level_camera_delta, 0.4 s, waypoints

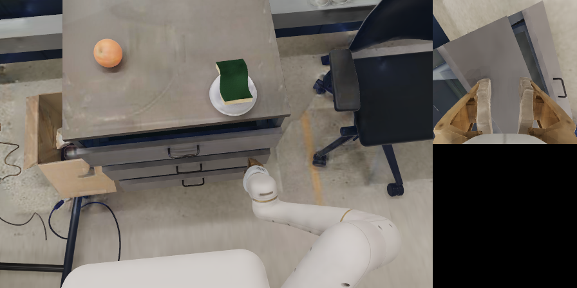R 122 1319 322, -8 82 56, -32 51 -80, 36. Camera 929, 0 95 30, 100 0 0

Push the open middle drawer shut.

R503477489501500499517
